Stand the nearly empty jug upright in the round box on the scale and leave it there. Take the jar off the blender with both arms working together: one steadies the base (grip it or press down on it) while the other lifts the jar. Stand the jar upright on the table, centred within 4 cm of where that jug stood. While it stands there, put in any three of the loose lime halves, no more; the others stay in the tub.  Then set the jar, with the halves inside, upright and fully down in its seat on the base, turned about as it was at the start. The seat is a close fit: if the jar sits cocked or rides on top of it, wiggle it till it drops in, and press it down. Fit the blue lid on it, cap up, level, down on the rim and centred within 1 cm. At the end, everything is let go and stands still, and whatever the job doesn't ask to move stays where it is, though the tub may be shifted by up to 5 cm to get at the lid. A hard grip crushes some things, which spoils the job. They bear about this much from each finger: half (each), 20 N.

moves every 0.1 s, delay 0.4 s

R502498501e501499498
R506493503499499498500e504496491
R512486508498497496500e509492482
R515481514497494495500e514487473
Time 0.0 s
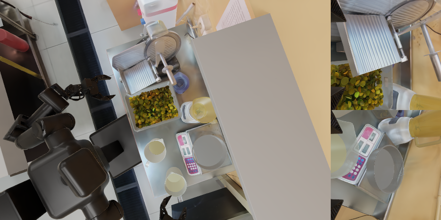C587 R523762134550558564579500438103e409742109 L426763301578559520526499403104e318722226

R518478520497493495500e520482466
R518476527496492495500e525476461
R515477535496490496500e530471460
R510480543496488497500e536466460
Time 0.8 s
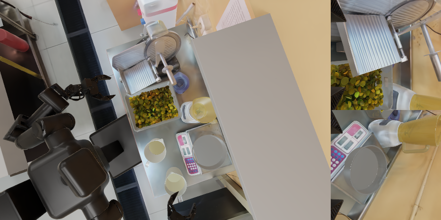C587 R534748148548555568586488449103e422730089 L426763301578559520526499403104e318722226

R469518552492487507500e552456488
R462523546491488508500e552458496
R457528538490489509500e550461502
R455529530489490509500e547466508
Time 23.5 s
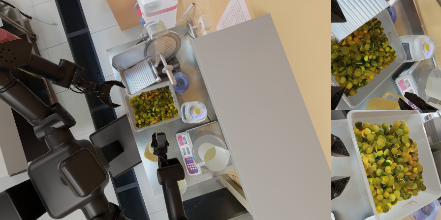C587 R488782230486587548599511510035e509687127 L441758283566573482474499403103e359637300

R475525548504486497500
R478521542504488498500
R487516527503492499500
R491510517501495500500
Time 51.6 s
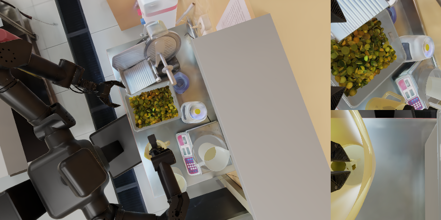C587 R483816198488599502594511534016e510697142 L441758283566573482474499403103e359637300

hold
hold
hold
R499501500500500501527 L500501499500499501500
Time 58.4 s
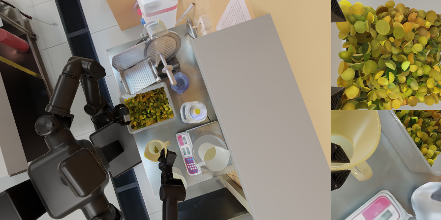C587 R500799198495590544595518476012e497690102 L436813260538592512532499405104e401699314

R504461505501501500490 L500479501
R509443511502503499490 L507466503
R519434519502506497490 L524457506500502497500
R526433523502509497490 L535454508501503493500e485461507
R533435529502512496490 L545459508501506489500e485468505
R536439531502515496490 L551465507500508487500
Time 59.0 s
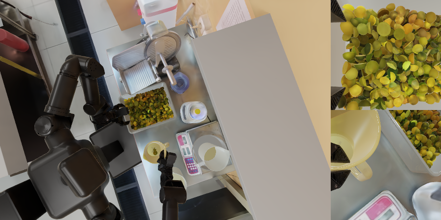C587 R499794196493591542595519474012e496688100 L434810260535593511531500405104e401696315

R539444534502517496490 L553469509501509486500
R541447536502519496490 L554470509502509485500
R544452538501523496490 L554473510501510485500
R545457540501525497490 L553475510501510485500e493492501
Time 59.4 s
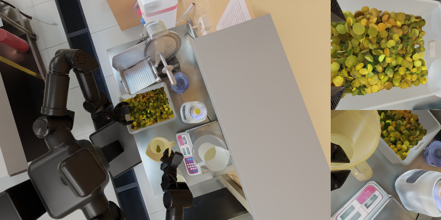C587 R508767204502591542589517459012e498681102 L448792261544589508524497403104e397681317

R544465540501526497490 L553478514502510485500e493498501
R544470539501526496490 L553480514501510485500
R543476540501525496490 L553483517501510485500
R544480542501524497490 L552486518501510484500
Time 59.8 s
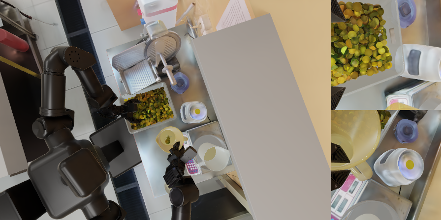C587 R524749217518591538573514433012e503674112 L468782263562579500509494401104e396674317

R540488540501519498490 L548490518501510485500
R537494536501514498490 L545494517501510487500
R534500532501511499490 L538496515501509489500e509519499
R533502530501509499490 L530498512501507491500e507519499
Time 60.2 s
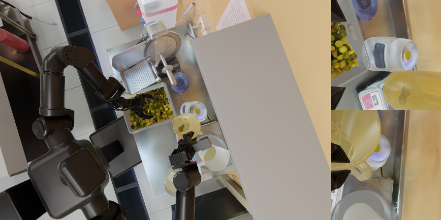C587 R540741229533590529547511412012e508671127 L487774268575565492494494400104e395674317

R523502523501505499490 L519500509500504494500
R515501515501503499490 L512501504500502497500
R507499508 L505501500
R503497504 L502500499
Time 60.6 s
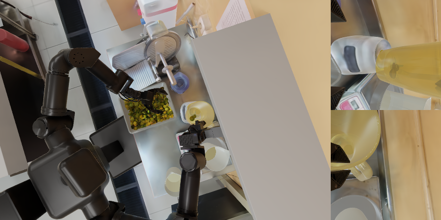C587 R557740244541589520524511404012e511670147 L508770275585548479477499403104e400680316

R501496503
R501496503
R502496503
R502496503
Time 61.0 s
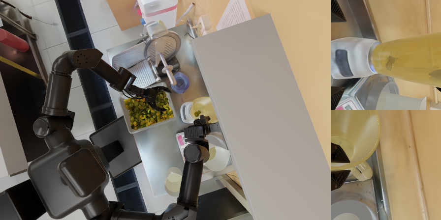C587 R562741248542589518520510403012e510672155 L512770277587544477474500403104e402683316

R501496502
R500496502
R500497502
R500498501
hold
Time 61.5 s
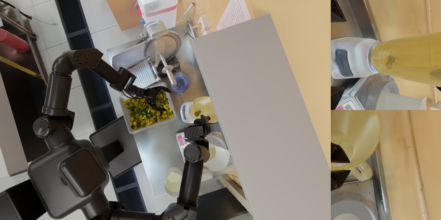C587 R563741249542589519520511403012e510672156 L512770277587544477474500403104e402683316

hold
hold
hold
hold
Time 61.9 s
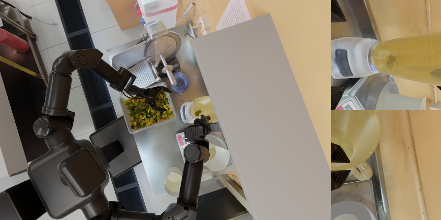C587 R563741249543588519520511403012e510672156 L512770276587544477474500403104e402683316

R501502499
R501505498
R501507498
R500509498
R500508498
R500508498
R500508498
R500508498
R499506498
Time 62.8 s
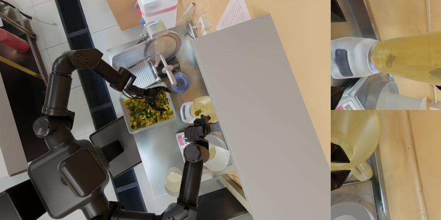C587 R563741249543588520520512403012e510672155 L512770276587544477474500403104e402683316

R499504499
R500504499
R500504498
R499504498
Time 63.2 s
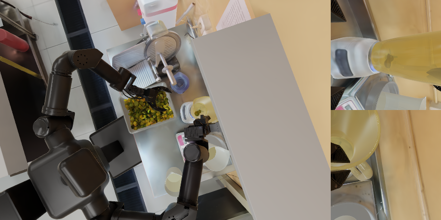C587 R563743249543588520520512403012e510673155 L512770276587544477474500403104e402683316

R499503499
hold
hold
R500505500
R499508500
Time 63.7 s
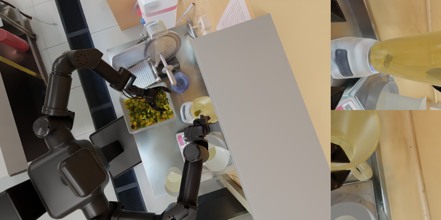C587 R563744249543588519520512403012e510673155 L512770276587544477474500403104e402683316

R498511501
R497511501
R497511502
R496514502
R495512502
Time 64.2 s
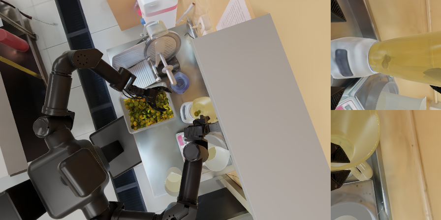C587 R563746249543588519520511403012e511674156 L512770276587544477474500403104e402683316

R500500500500500500490
hold
R499500499
hold
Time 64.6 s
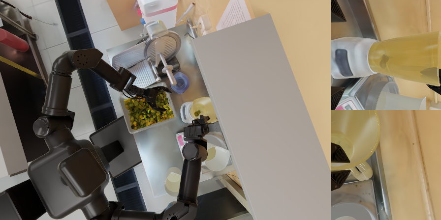C587 R563748249544588519519511403012e511675156 L512770276587544477474500403104e402683316

R499500500500500500531 L501503502500499500467
R499500500500500500531 L503506503500497501467
R499498499500500500527 L506514506500493503471
R499497499500500500511 L509519508499490504485
R498483499 L511527510499486506500
R496471499 L513532511500484507500
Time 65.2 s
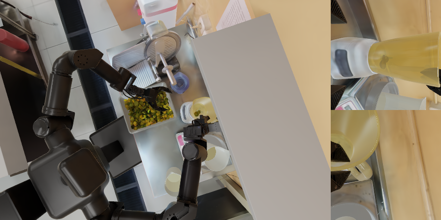C587 R563748249544588519519511403024e511675155 L512770277587544478476500403093e402684316

R493455493501495498500 L514533509499484508500
R490449485503491496500 L514534510499483508500
R489462471505486492500 L514533511499483507500
R488479463507481488500 L514534510499483507500
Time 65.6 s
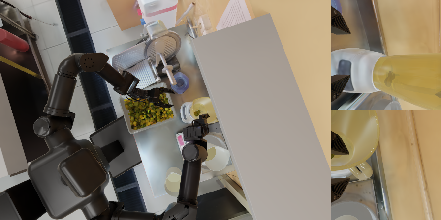C587 R562744248544588519519511402042e511673153 L517778282587550493494498400071e408687313

R485496457507479489500 L513534513499483508500
R485502455506479489500 L513532513499483507500
R485507455506479489500 L512530518499483507500e516526480
R485510456506479490500 L510531520498483507500e514526479
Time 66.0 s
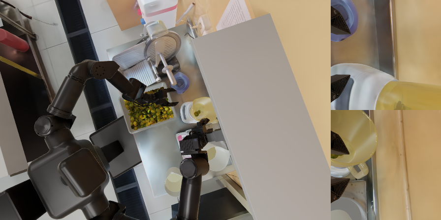C587 R559728243547584528532514406042e510667142 L522790288581558512516497401071e417693309

R485514455506480490500 L507528527496482506500
R485517455506480490500 L505527529496483506500
R484521456506480491500 L503521530497484505500
R486522456506481491500 L502517527497486505500
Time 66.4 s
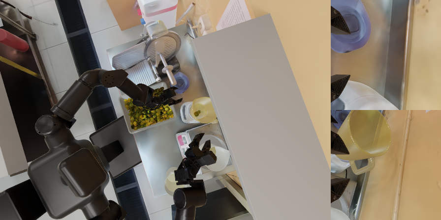C587 R554726225547569555566513426042e501673109 L528804297567567532544499410071e426703300

R487521462505485493500 L499512523497488504500
R489520468504488495500 L498507519498491503500
R492514479503491496500 L497504512498494502500
R497512484501496498500 L497501508499496501500
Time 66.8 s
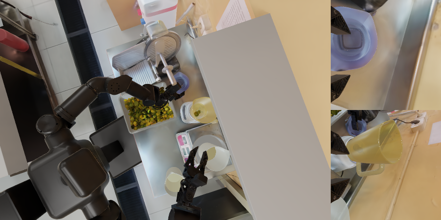C587 R548730209537555575588506452042e485681088 L529813309552574543565499424071e431710292

R498507493 L498500503
R499505497 L498501501
R499503499
R499503499
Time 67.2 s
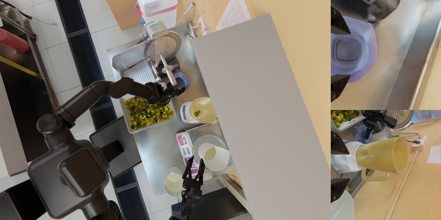C587 R545735199529547583594500467042e474685080 L529816316544577546573499432071e433713288

R499502499
hold
hold
hold
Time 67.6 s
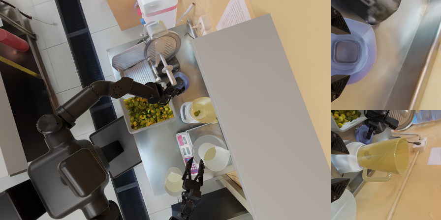C587 R544736197528547584595499468042e472686079 L529816316543577546574499433071e433713288

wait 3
L503504504500500501492
L507509508500500501492
L510512510500500499494
L508515509
L503515505
L501513501
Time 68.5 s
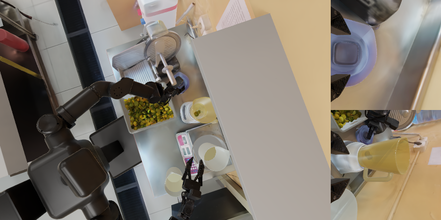C587 R544737197528547584595500468042e472686079 L529817318542578546574500433068e434714286

L500508498
L500503499
hold
hold
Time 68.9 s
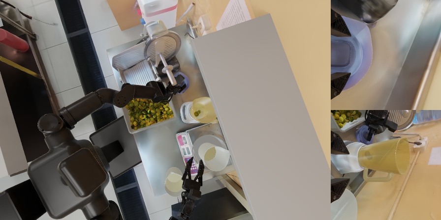C587 R544737197528547584595500468042e472686079 L532822321543578546574499433064e437720278

hold
hold
L500499499500500500469
L500498499500500501469
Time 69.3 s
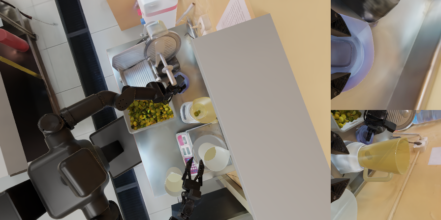C587 R544737197528547584595500468042e472686079 L532823321543578546574499433064e437722275

L500499498500501501476
L499501498500501500488
L499501498500500500488
L499501499500500501488
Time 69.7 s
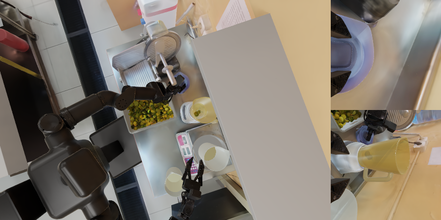C587 R544737197528547584595500468042e472686079 L532823322543577547574499433052e437721275

hold
hold
hold
hold
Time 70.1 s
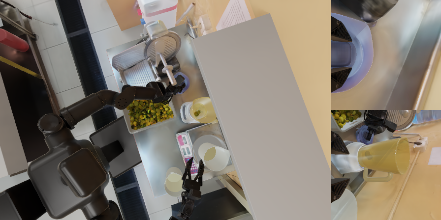C587 R544737197528547584595500468042e472686079 L532823321543577547574500433046e437721276

L503494495500497500490
L506487492500495500490
L514468482500491498490
L519449478502488497490
L517439470504494495490
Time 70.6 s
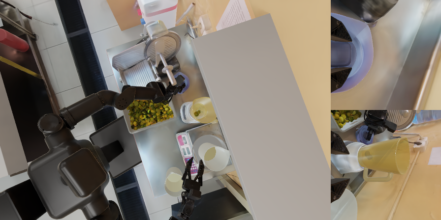C587 R544737197528547584595500468042e472686079 L531822321542578547575500434046e437720276

L511436466506500493490
L497439466506508494490e482472542
L489440467505515494490e475471546
L478445470501519496490
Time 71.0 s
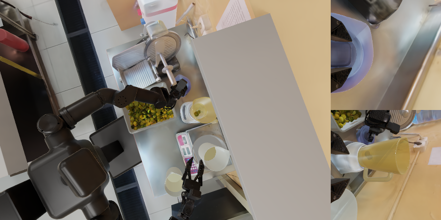C587 R544737197528547584595500468042e472686079 L533814315535577553582502443046e439716277

L472446472501523498490
L469444476501525498490
L470444475500525498490
L476439477500523497490
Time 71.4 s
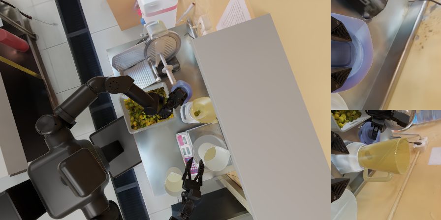C587 R544737197528547584595500468042e472686079 L532792298546570554576501435046e434705292

L483434478501522497490
L494428482501519496490
L503425484501517496490e471465508
L513421487501514495490
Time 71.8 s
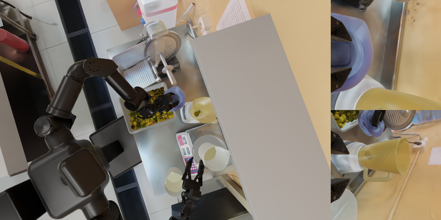C587 R544737197528547584595500468042e472686079 L517771282564571531543500410046e416687309

L518421489501512495490
L525424490501510495490
L531427491501508496490
L539442491501504498490
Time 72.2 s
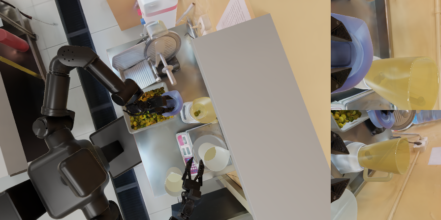C587 R544737197528547584595500468042e472686079 L512748272570570511516499401046e404672314

L545455493501501499490
L548474493501498502490
L551484495501496503490
L551492495501494503490
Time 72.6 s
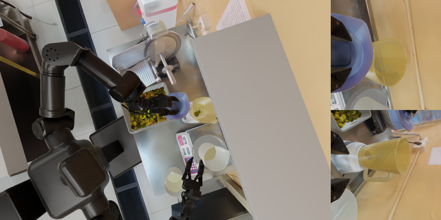C587 R544737197528547584595500468042e472686079 L518726267572570501503498400046e403661312

L551497496501493503490
L548501496501494504490
L546502496500494504490
L534500497500495502490
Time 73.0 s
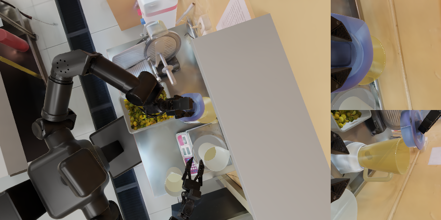C587 R544737197528547584595500468042e472686079 L538716265568573503506499400046e421653299

L524499498500497501490
L512498500
L506496501e504505497
L502496501e501504501
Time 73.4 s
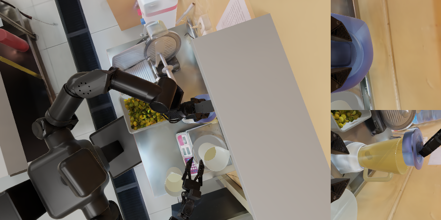C587 R544737197528547584595500468042e472686079 L556717264563577509515500401046e437654284

L502495501
L502495502
L502495502
L502495502
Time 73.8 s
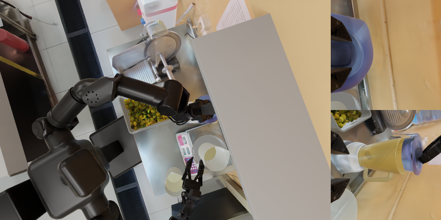C587 R544737197528547584595500468042e472686079 L560718263562578510516500401046e442656278

L502496501
L501497501
hold
hold
hold
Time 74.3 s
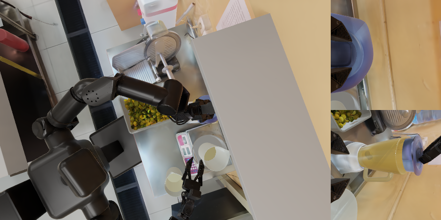C587 R544737197528547584595500468042e472686079 L560717263562578510517500401046e442656278

hold
L500506500
L499512500
L498521499
L497526500
L497527501
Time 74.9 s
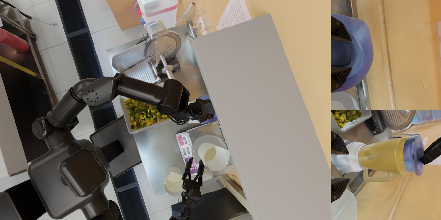C587 R544737197528547584595500468042e472686079 L560716263562578510517500401046e442656278

L497526501e502518508
L497521500e502517507
L497518497
L499514497
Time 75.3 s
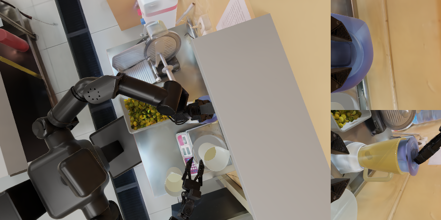C587 R544737197528547584595500468042e472686079 L560721263563577510517499401046e442659280

L500512498
L499509499
L499506499
L499503499
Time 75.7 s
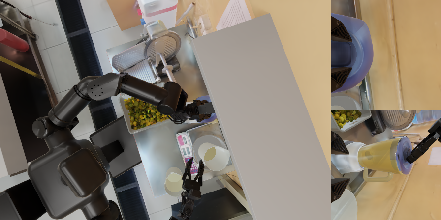C587 R544737197528547584595500468042e472686079 L560729264563577511517500401046e442664283

L499503499
L499503499
L499503500
L499503500
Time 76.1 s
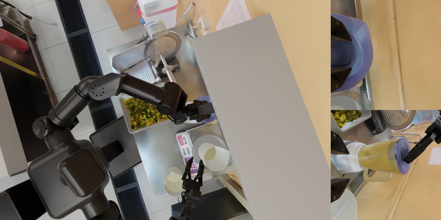C587 R544737197528547584595500468042e472686079 L560731264563577510517500401046e442665283

L499503500
L499502500
L499502500
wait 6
L499501500501500500520
L499501500501500500520
L497497499500500500516
L496493500500499500506
L485480497
L475469494500500498500
L462468493501501493500e465495540
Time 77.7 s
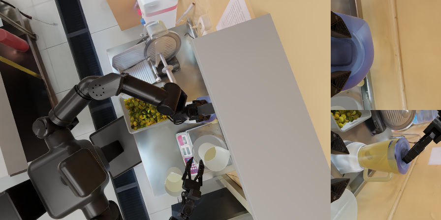C587 R544737197528547584595500468042e472686079 L559732263563577510516500401059e442665283

L451476492501500490500e456503547
L451488489499501492500
L458493492500501493500
L473493496501500494500
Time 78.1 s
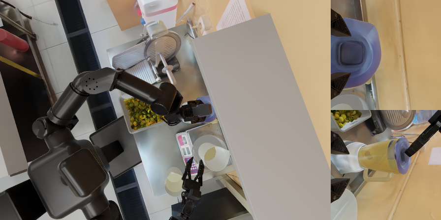C587 R544737197528547584595500468042e472686079 L551727262563577512517501402064e436663290

L483495496500500496500
L494494498
L499495499
L502494500
